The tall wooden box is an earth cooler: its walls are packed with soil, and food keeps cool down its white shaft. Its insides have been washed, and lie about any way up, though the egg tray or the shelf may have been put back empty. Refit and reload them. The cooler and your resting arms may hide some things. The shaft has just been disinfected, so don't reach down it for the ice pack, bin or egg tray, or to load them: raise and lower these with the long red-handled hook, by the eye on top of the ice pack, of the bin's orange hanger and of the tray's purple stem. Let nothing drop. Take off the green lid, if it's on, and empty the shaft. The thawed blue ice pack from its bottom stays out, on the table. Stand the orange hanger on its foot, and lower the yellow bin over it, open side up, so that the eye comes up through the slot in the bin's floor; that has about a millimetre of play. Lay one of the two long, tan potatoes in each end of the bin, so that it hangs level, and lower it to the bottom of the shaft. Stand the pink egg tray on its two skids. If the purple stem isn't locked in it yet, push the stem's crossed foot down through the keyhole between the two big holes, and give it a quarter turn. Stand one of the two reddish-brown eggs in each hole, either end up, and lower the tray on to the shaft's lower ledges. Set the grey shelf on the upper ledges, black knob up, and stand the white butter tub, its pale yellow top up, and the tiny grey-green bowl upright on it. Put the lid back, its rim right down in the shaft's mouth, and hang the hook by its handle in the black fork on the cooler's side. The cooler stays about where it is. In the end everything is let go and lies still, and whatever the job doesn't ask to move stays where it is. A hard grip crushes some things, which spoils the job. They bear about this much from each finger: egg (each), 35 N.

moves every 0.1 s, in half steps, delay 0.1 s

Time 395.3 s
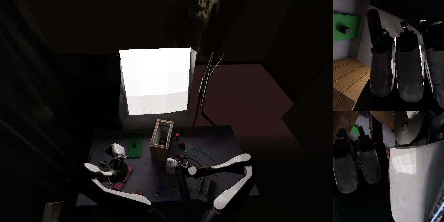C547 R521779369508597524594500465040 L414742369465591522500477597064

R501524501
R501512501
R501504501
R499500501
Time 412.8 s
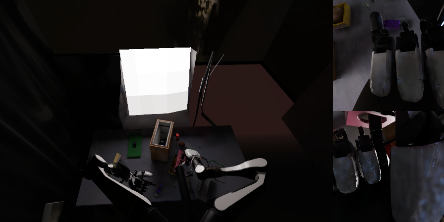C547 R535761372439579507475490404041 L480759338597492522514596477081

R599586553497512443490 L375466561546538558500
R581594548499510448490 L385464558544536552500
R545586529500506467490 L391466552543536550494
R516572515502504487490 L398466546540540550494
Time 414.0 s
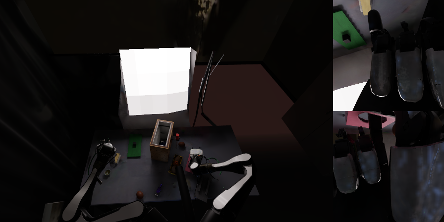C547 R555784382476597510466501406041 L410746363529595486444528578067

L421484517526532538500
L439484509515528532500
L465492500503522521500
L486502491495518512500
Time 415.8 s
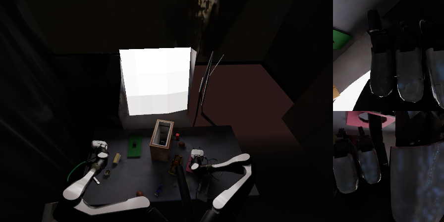C547 R557787383476596511464502407041 L395743367499600500460499592065

R496508496
R499504499
hold
hold
R497502497
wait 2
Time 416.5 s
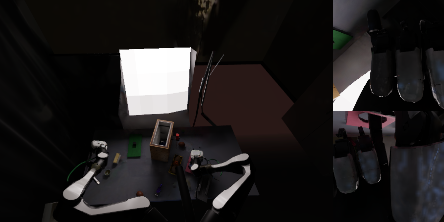C547 R556789383475596510465501406041 L395743367499600500460499592065

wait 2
R500500500500500500527 L510510496491512502500
R500502500500500500527 L522518491481526506500
R500502500500500500523 L539530484470548514495
R499502499500500500514 L551536481464560516495
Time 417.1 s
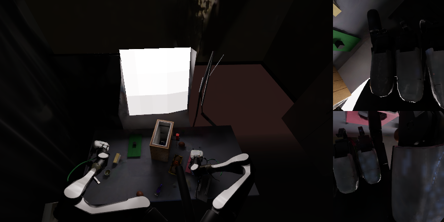C547 R556789383475596510465501406050 L397745366494600493471505596064

R499500499500500500509 L561540478459570518495
R499500499500500500507 L565540479462572515500
R500500500500500500506 L569540481467576514500
R500500500500500500505 L572540481470576511500
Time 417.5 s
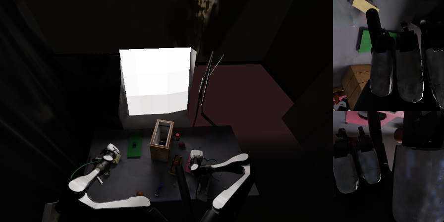C547 R556789383475596511465501406057 L406751362472593476516529594060

R500500500500500500505 L580540479474580507495
L585538478477580504495
R500472500 L595536474483582499495
R501442499 L601536471485582495500
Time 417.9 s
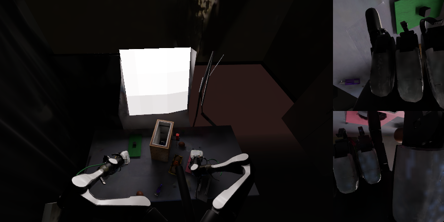C547 R556788383476596510465501406058 L420757360451585483559547566056

R526416499499500499500 L611532462488582489500
R558406502499500493500 L619528455491582487500
R592402501496500487500 L627520447495578480495
R608404500495498486500 L635512443499578474495
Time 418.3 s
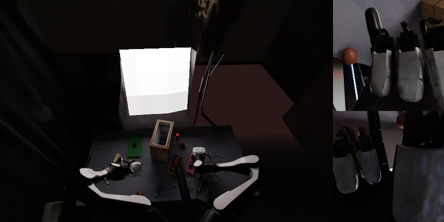C547 R561774382480598507468500405058 L441762354452587509587546519055

R613402500495500486500 L637512437502572466495
R615404499497500484500 L638514438506570462500
R609408502496502487500 L629532438509562457500
R609412502498504489500 L629544443516556448500
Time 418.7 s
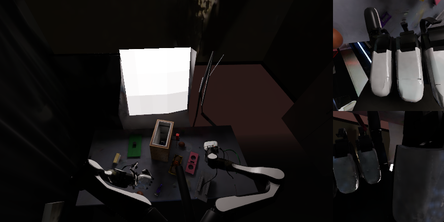C547 R582756382495600502473500404058 L467763345482592534592528473051

R583432503500506494500 L608570432517538447500
R562450501501506499500 L596588427521524449500
R533476498 L568588423512510462500
R510492499 L550572430509502471500
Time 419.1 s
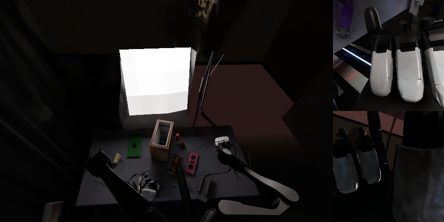C547 R598744382502600501471501404058 L486773336520583552588508453051

L529542455499498484500
L514522477495500494500
L503506497
L500502503
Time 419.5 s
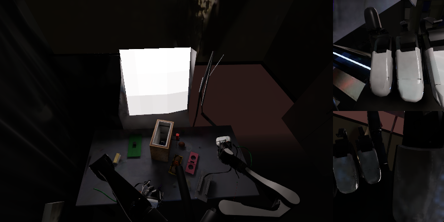C547 R599744382501600501470501404058 L491780328528580553588501452051

hold
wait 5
L504522507
L511544515501502499500
L510552518
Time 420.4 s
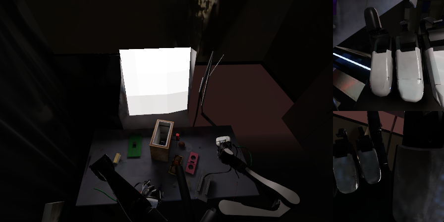C547 R598744382500600501471501404058 L492782329529579553588500452051

L509550513
L507528505
L506512500
L503502497499500499460
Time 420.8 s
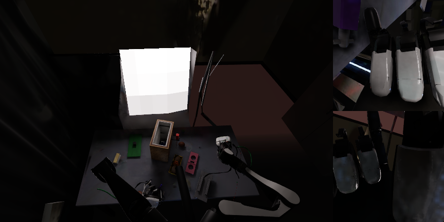C547 R598744382500600501471501404058 L493789332529579554588501452051

L501500499500500500460
L500500500500500500463
L500500500500500500481
L500500500500500500486
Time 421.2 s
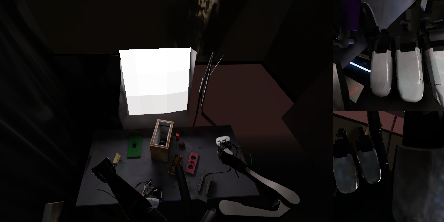C547 R598744382500600501471501404058 L493789332529579553588501452017

L500500500500500500486
L500500500500500500486
R482504500496500517500 L503474497
R465508500493500534500 L506448497
R443516500488502559496 L544450504511518509490
R436522498485506573500 L579470510525536518490
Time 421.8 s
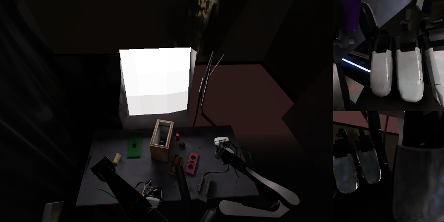C547 R592745381484599496473492404058 L494785331529579553586502450017

R428522498484506581500 L597482539541536525490
R425522500483506583500 L599486559551530527490
R439520501489506569500 L589470584557516524490
R457520506494508554500 L581454596560510519490
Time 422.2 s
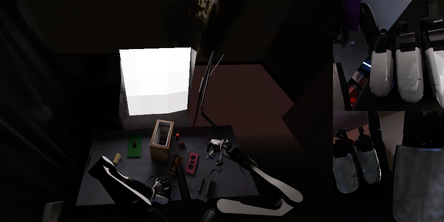C547 R576750380435575487481468407058 L511782339530568567570533436017

R456522502495504548500 L570436599557502513490
R449520500493504552500 L561424598556496509490
R442528490488492559500 L549418588551490506490
R438536485484486566500 L541414579545490502490
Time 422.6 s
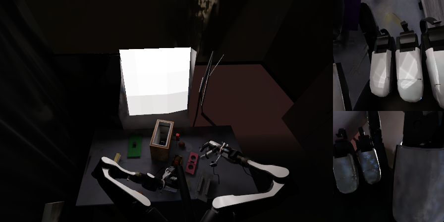C547 R566751381410542490490457410058 L523770359524540589565561455017

R424538487483492574500 L530430554534492499490
R413536490486498577500 L521446538523494498490
R414522488489500553500 L512474513510496499490
R419510481493498528500 L505488503
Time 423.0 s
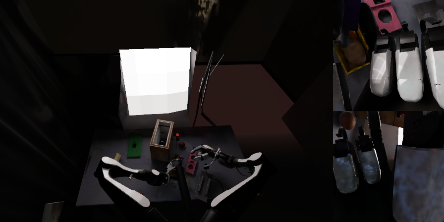C547 R552757379401495486515449415058 L527758370519520596566570473017

R451500487497498511500 L504498496
R482494498 L502500496
hold
hold
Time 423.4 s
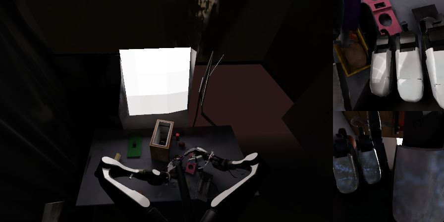C547 R543757376402485484521449417058 L528757370518519596567570474017

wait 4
R486494499504498499500
R472488498506496497500
R459486494
R452488489
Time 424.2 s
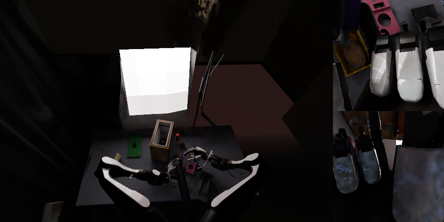C547 R540756377402487483521450416058 L528757370518519596567569473017

R457492488
R462492491
R479494495
R489498497
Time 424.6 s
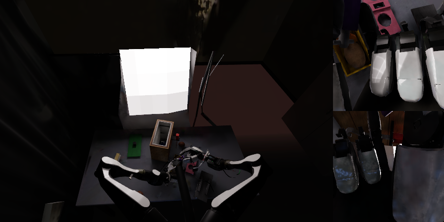C547 R534755376402488483521451415058 L528757370518519596567569473017

R496500498499498501460
R497500497499498501460
R497500497500498500460
R499500499500498500473
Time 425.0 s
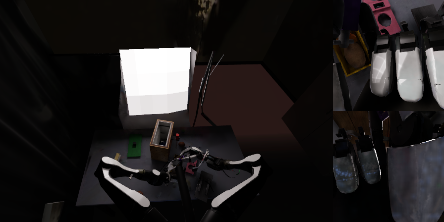C547 R533754376402487483522450416028 L528757370519519596567569473017

R499500499500500500478
R499500499500500500478
R499500499500500500478
hold
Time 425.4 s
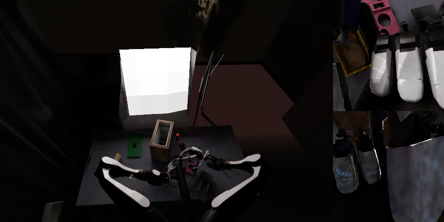C547 R533754376402487483522451416026 L528757370519519596567569474017

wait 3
L500500500500500500529
L500500500500500500529
L500500500500500500520
L500500500500500500513
